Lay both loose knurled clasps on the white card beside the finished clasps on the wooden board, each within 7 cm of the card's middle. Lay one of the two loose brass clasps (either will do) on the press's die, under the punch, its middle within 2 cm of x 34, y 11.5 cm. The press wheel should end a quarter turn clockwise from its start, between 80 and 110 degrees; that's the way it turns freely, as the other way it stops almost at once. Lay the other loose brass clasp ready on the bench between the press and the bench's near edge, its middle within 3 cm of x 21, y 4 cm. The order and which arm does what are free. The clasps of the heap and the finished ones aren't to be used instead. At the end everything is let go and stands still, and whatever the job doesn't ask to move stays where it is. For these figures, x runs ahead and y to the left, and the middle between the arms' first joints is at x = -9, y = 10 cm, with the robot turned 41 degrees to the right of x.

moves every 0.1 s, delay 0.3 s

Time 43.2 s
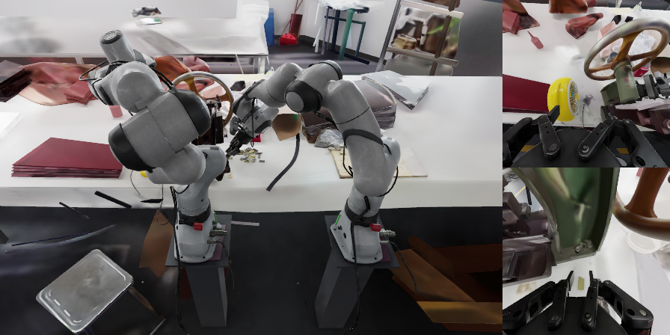C541 R470737544437577499499501600036e552607470 L398653518503589545600496502088e454590382

R502509499
R501507500
R500505501
R500505501
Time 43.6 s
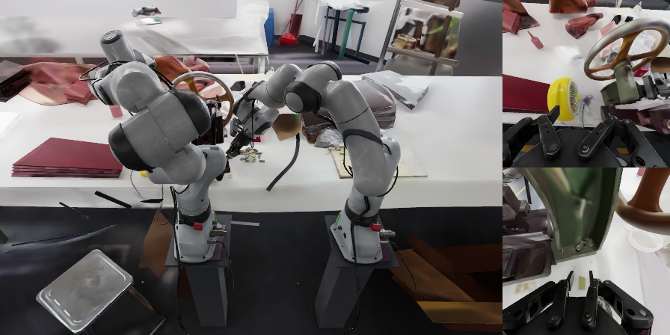C541 R470739543436577499499501600036e551608470 L398653518503589545600496502088e454590382

R500505502
R499505502
R499505502
R499505502
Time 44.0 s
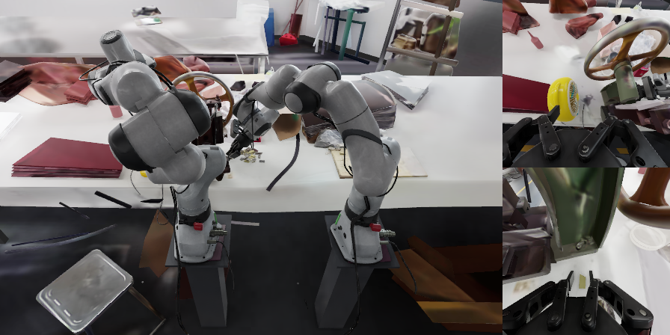C541 R470740543436577499499501600036e551608470 L398653518503589545600496502088e454590382

R499506502
R500506502
R500506501
R500506501
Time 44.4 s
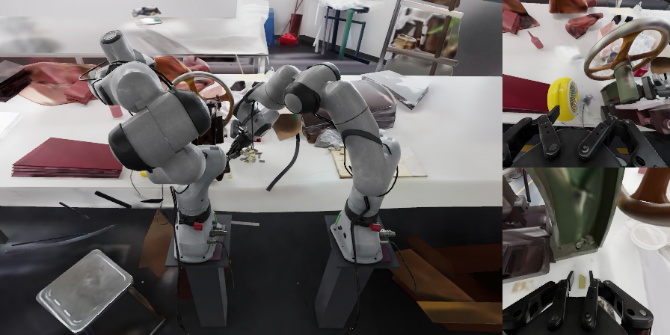C541 R470741543436577499499501600036e551609471 L398653518503589545600496502088e454590382

R501506501
R501506501
R501506501
R501506501
R501506501
R501504501501500500464
R501501500500500500464
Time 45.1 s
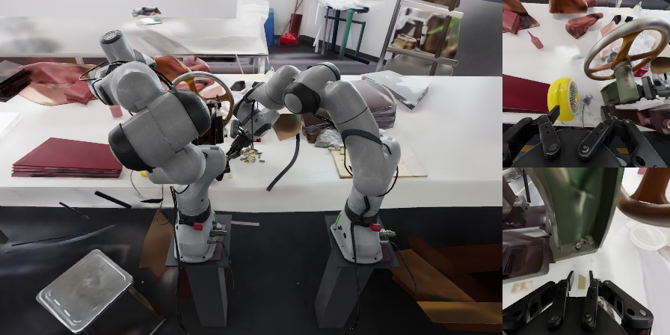C541 R470741543436577499499501600036e551609471 L398653518503589545600496502088e454590382

R501501499500500500466
R501502498500500499476
R500502497500500499486
R500502497500500499487
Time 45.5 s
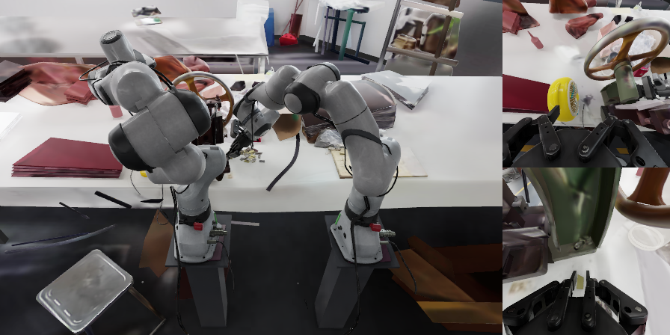C541 R470740544436577500499500600019e551609471 L398653518503589545600496502088e454590382

R504492492500500499487
R507482488499500499487
R515479476
R524476464
R530475454
R531477446
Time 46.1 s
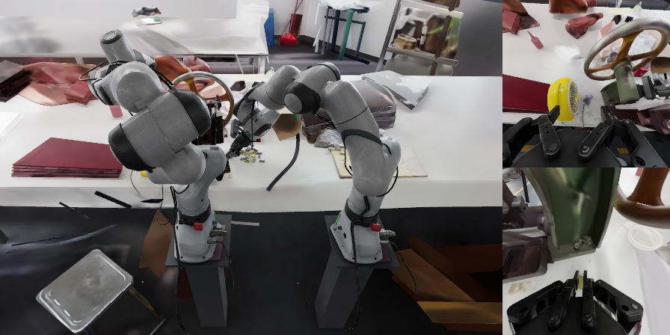C541 R470740544436577500500500600013e551608471 L398653518503589545600496502088e454590382

R530480442
R529482440
R523484453
R521486454
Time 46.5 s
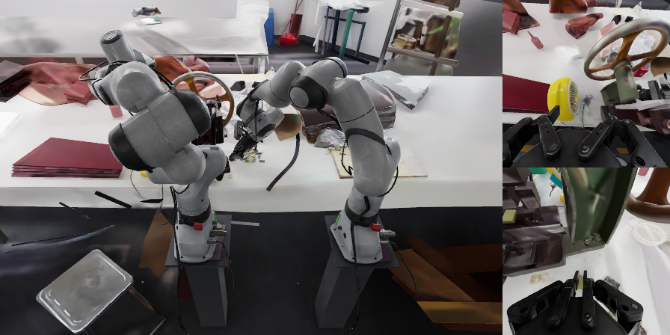C541 R476737535436577500500500600013e555602467 L398653518503589545600496502088e454590382

R520487453
R522488448
R518488458
R518488456
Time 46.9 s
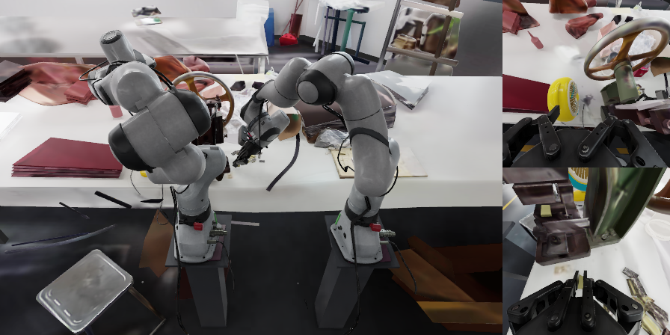C541 R481737523437577500500501600013e559596462 L398653518503589545600496502088e454590382

R517488457
R517489458
R513490460
R509491464
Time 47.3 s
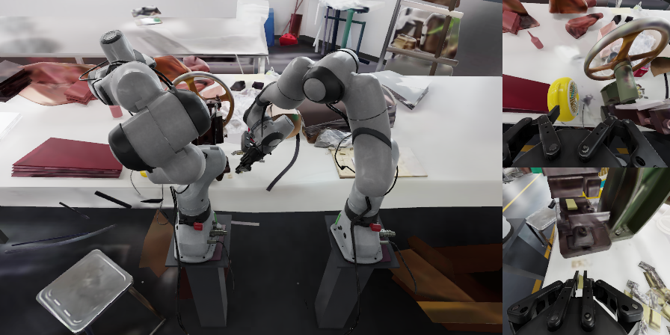C541 R485737512437578499500501600013e561593458 L398653518503589545600496502088e454590382

R506491470
R502494478
R500495485
R498496491
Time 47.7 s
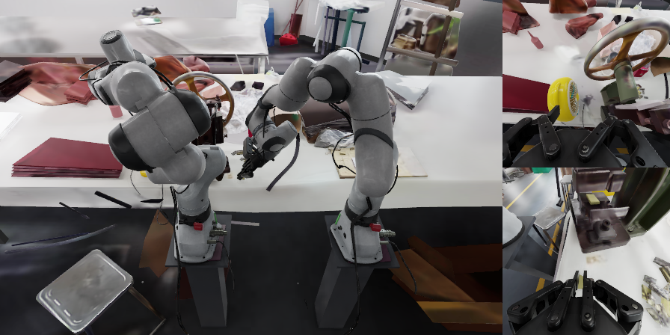C541 R487738502437578499500501600013e562591455 L398653518503589545600496502088e454590382

R499496494
R500499495
R500502496
R500502496
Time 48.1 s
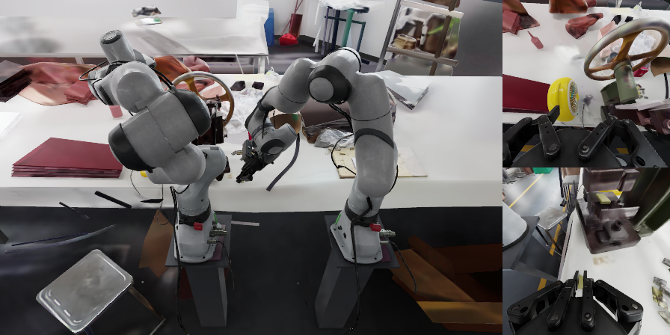C541 R486738498436577499499501600013e562590454 L398653518503589545600496502088e454590382

R500504497
R499504497
R498502498
R498500498
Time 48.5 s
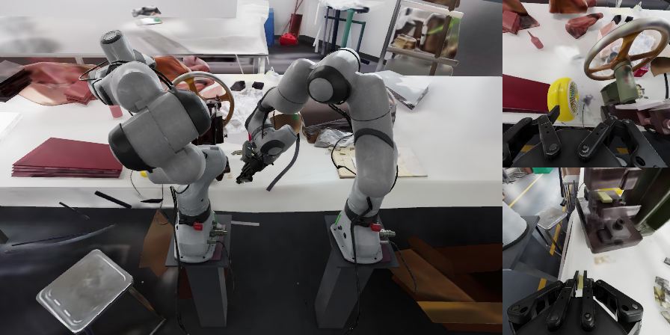C541 R486739498437577499500501600013e562591454 L398653518503589545600496502088e454590382

R497498498
R497497498
R498497498
R498497498
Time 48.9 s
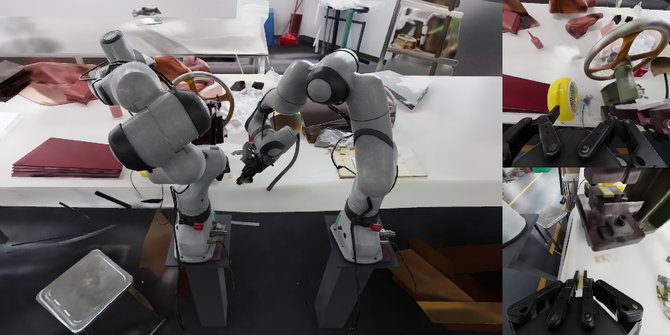C541 R486741497437578499500501600013e561591454 L398653518503589545600496502088e454590382

R498497498
R498497498
R498497498
R498497499
R499497500
R500498501
R501498502
R501498502
R501498502
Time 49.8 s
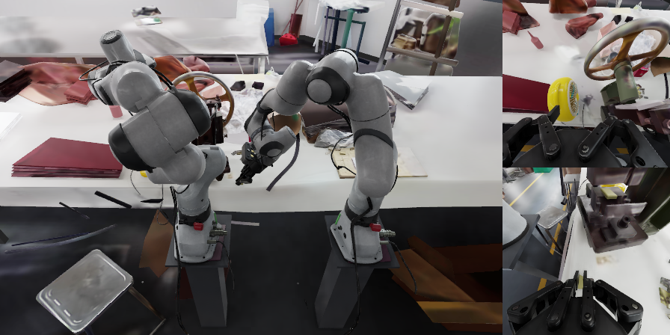C541 R485740497437577499499501600013e560591454 L398653518503589545600496502088e454590382

R501498502
R501498502
R500498501
R500498500
R499498499
R499498499
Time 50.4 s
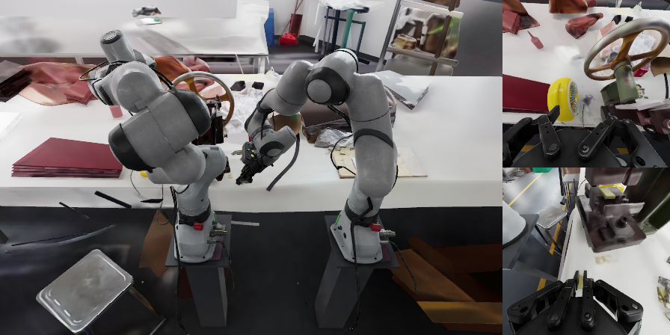C541 R486740497437578500500500600013e560591454 L398653518503589545600496502088e454590382

R499498499
R500498499
R500498499
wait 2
R500498499500500501515 L500499508505507500500
R500498499500500501515 L500498516510513501500
R501498499500500501515 L500498524514519501494
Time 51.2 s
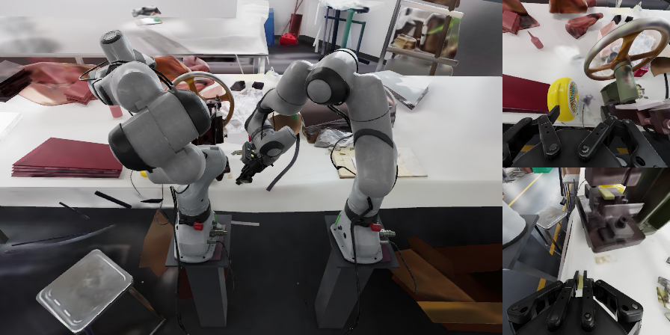C541 R485740497437577500500500600013e560591454 L398653518503589545600496502088e453591382

R501498499500500500507 L502498529516522500494
R504487503 L504500530517523500492
R506475506 L504500531518524500500
R514468516 L503499528516521500494
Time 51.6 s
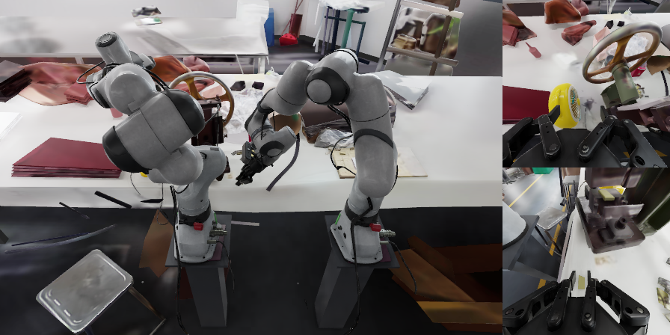C541 R485740497436577500500500600028e561591454 L397652522506586551600499490084e449591382

R523465523499502499500 L503498525515519500500
R531465528499503499500 L502496523513517500500
R527474520499503499500 L501494517510512500500
R529481522498503499500 L501493517510512500500
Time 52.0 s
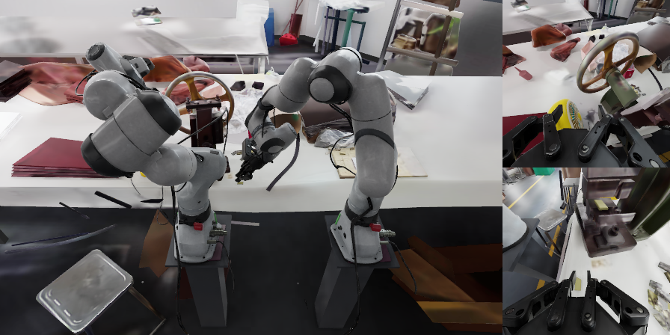C541 R485735501435576500499499600027e563589453 L397653529518577561595503469076e437593381

R530487523498503498500 L501493518511513500500
R533490528497503498500 L501493520512515500500
R526492521497502499500 L501494516510511500500
R526494523497502500508 L501493517511512499494
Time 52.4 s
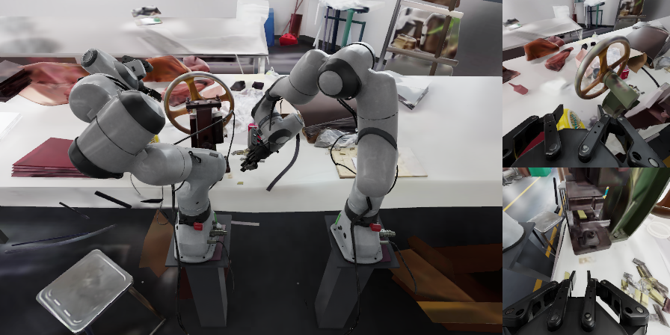C541 R491728510435576503502498600027e570586453 L397653534525572565590507457075e429594382

R528496525497502500508 L501493518512512500494
R531497529497503500507 L501492520513514500500
R525497522497502500500 L501493517510511499500
R524499525497502499500 L503494519511512499500
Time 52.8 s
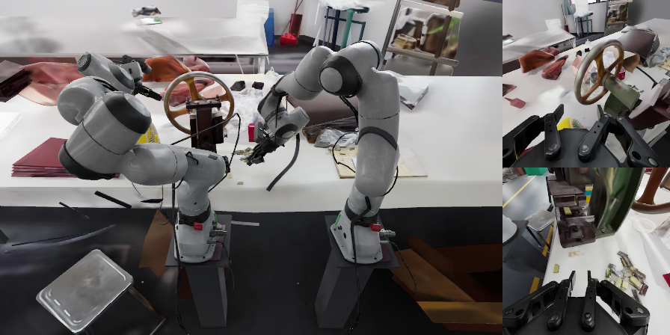C541 R499727519436576505504498600032e573585455 L397652538532567567585511448071e421596384

R523501526497502499500 L503494520511512499500
R523502528497502499500 L503495520512513499500
R520504526498502499500 L503495518510511499500
R515511520497502499500 L505497519510510498495
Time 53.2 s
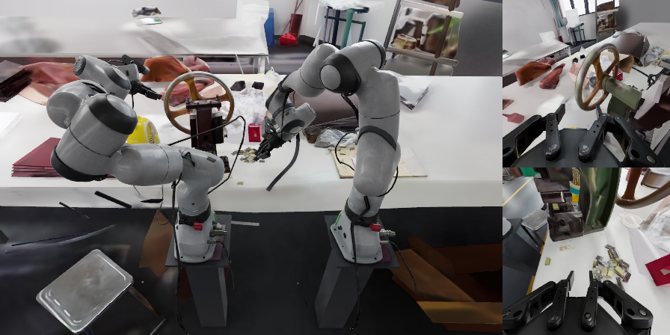C541 R507726527436576506507498600035e575585458 L397652542539562568578517440069e413599385

R509517514497501499500 L507498520509509498495
R506521509497500498500 L507500520508508499500
R504521508 L506500519507507499500
R504518508 L505499517506505499500
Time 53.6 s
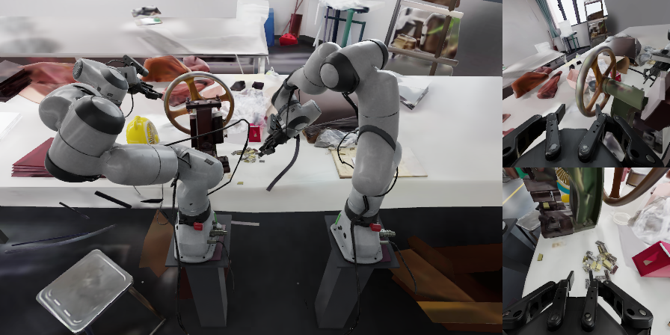C541 R512726534435576508510498600035e576586460 L398652547546557568571522434066e405602389

R503516507 L504499514505504499500
R502515506 L503500513504502499500
R501515506 L503500512504501499500
R501515505 L503501512504501499500
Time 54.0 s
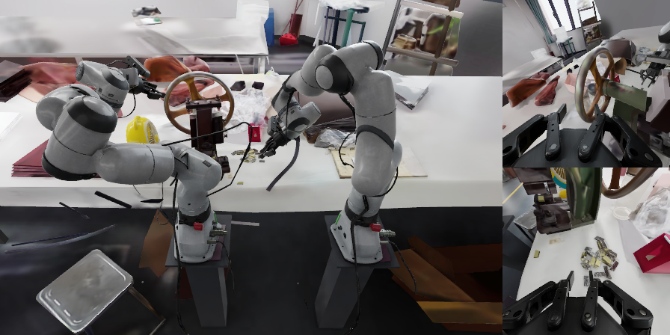C541 R513730535436577507510500599035e573588463 L401654551550554567567525430064e400604392

R501512505 L502500510503501499500
R501509505 L501500508503501498500
R500506505 L500499506503500499500
R500504505 L498498505503500499500
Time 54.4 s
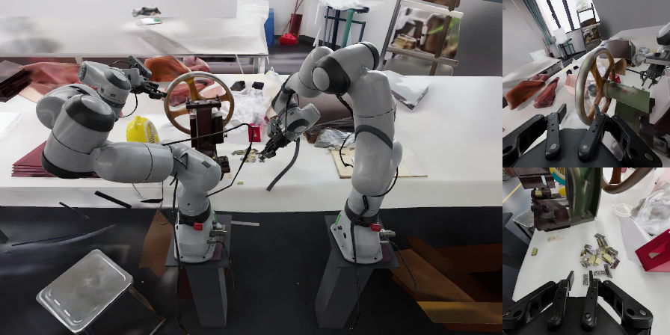C541 R514733535436577506510500600035e572589464 L402654553551554567566525430064e398604394

R500504504 L499497505503500499500
R500504502 L499498505503500499500
R499503500 L499498505503500499500
R498502499 L499498505503500499500
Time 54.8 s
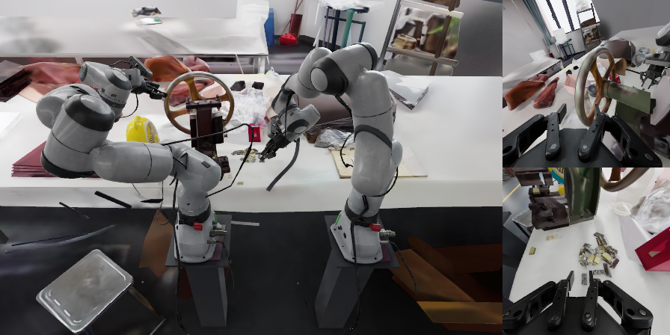C541 R514734536436577506510500600035e571590465 L402655553551554567566525429064e398605394

R498502499 L500498505503501499500
R498502499 L500498505503501499500
R499502499 L500498504
R499502499 L500497504
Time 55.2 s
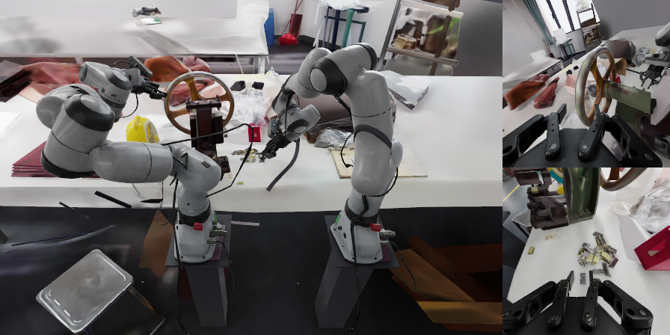C541 R514734537436577506510500600035e571590466 L402655553551553567566526430064e398605394

R499502499 L499497504
R499502499 L499497504
L499497504
L500497504
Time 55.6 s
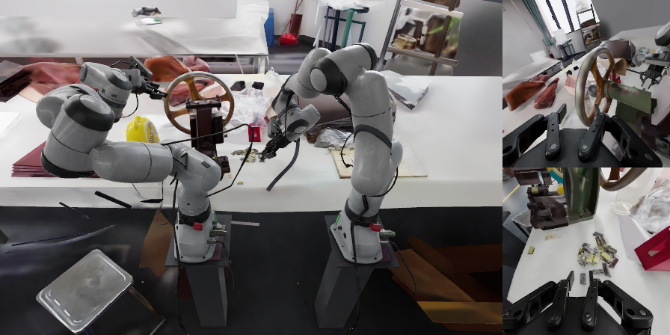C541 R514734537436577506510500600035e571590466 L402655554551553567566526429064e398605394

L500497504
L500498503
L500498502
L499498502
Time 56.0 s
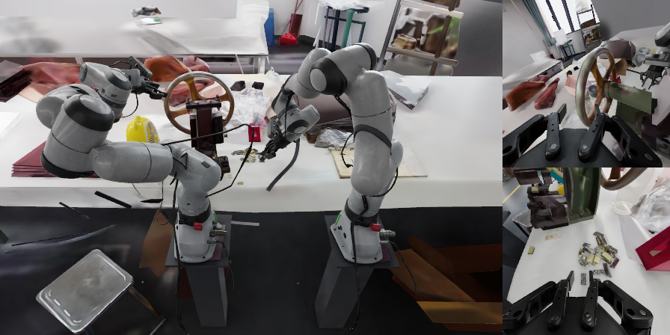C541 R514735537436577506510501600035e570591466 L402655554551553568566526430064e397605394

L499498502
L500498502
L500499502
L500499502
L500499502
R501504501501499500500 L504502507
R501508502501497500500 L508506512
R501511503500497500500 L512510516501500499494
R500512503 L514512518500500499494
R500509502 L510510513
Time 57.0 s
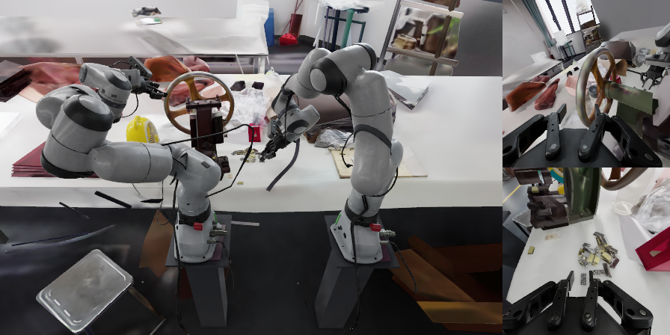C541 R514735537436577506509500600035e570591466 L402655555552552568566526430064e397605395

R499507500 L509511511
R499505500 L506510509
R498504499 L505510508
R498503500 L505510508
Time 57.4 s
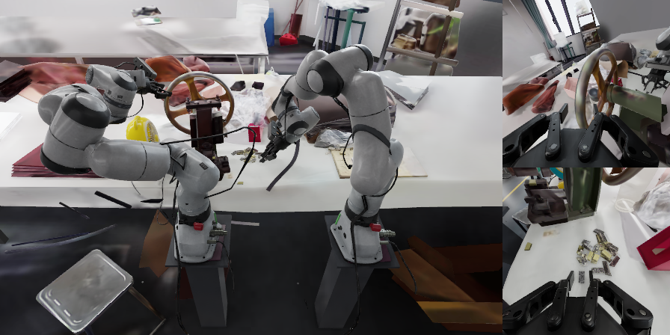C541 R514738538437577505507500600035e569593468 L406657559553550568566526429058e393606399

R498503500 L504510507
R499502500 L503510506
R499503500 L502508504499499502460
R499503499 L501507502499499502460
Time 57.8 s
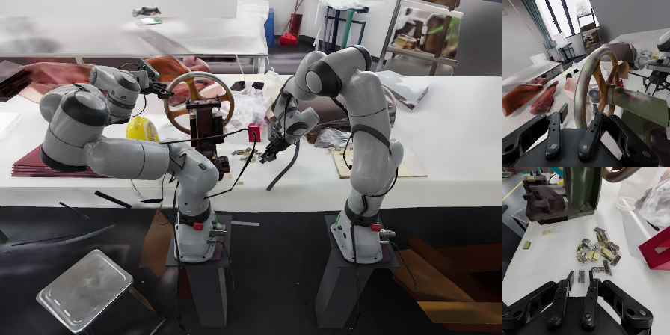C541 R514739538437577505507500600035e568593469 L408658562553550568566526430058e392606402

R498504499 L500506501499499502460
R498504499 L499506500499499502460
R498504500 L499506500499499502466
R499505500 L499505500500499502476
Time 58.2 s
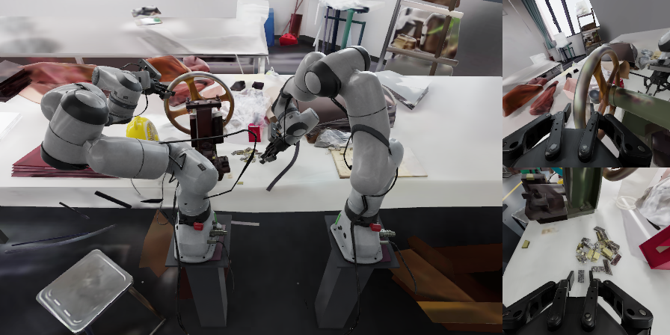C541 R514740538437577505507500600035e568594469 L409659563553550568566526430039e391606403

R499504499 L498505501500499502477
R500504499 L498505501500499502477
R500505498 L498505501499499502477
R500505498 L498505501
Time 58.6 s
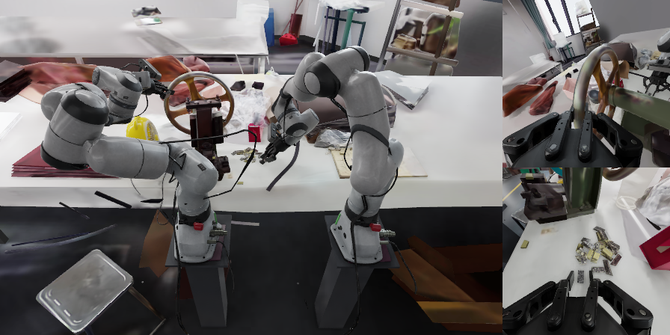C541 R514741538436577505507500600035e567594470 L409659563553550568566526429022e391606403

R500505498 L498505501
R500504498 L498505501
R500504498 L498505501
R500504498 L498505501
R500505498 L498505501
R500505498 L498505501
R500503498499499500464 L502499502499500505490
R500502498499499499464 L506493502498501508490
R500502498499499499466 L511487504497501514490
R501502496499499499476 L515482506495501519490
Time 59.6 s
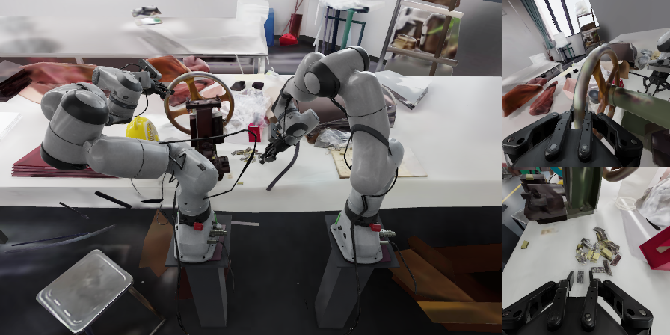C541 R514741538436576505507500600034e567595470 L409659563553550568566526429022e392605403

R501502496499499499486 L519480507494501522490
R501502496499499499487 L521480507493500523490
R506491496499500499487 L522482507492500523490
R510480497499500499487 L522483507492499522490
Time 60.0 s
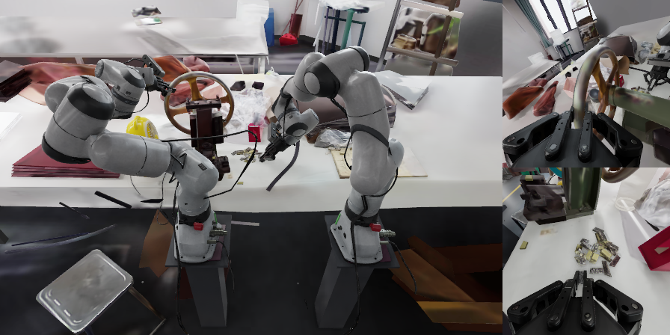C541 R514741539436576505507499600013e567595470 L411656564549556567561532428022e396600405

R524473496499503499490 L520486506492499519490
R537467495499505499490 L518489505493498517490
R548464492499507500490 L517491505493498515490
R539468490498506500490 L511494503494498510490
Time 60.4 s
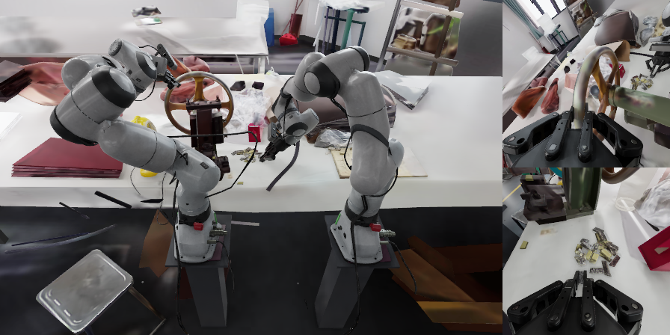C541 R514740539436576505507499600013e568594470 L418651566536569563551542425022e408590408

R540473488498506500490 L511495503495498510490
R542478486498506500490 L512495503495498511490
R548481486498507499490 L514494504494498513490
R539484487499505499490 L512495503495497510490
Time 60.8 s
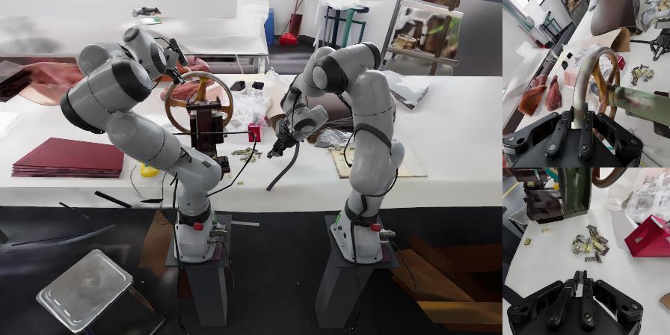C541 R524735540436576509513499599012e574590467 L422648567526576560544546423022e416584411

R541485487499505499490 L512496503495497511490
R543486487500505500490 L513496503495497511490
R549487487500506499490 L515496504495497513490
R539488488500504500490 L511497503495497510490
